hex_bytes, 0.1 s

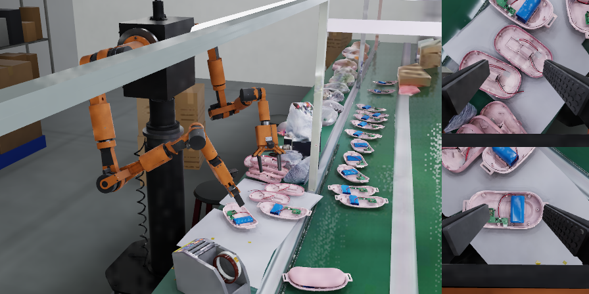R 60 801 1628, 44 88 18, 36 1 -93, 73. L 204 796 1888, 10 90 -43, -97 0 -25, 72. Base. Camera 903, 0 34 94, 100 0 0

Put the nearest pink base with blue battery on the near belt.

800800800800800800000800800800800800800016820801800
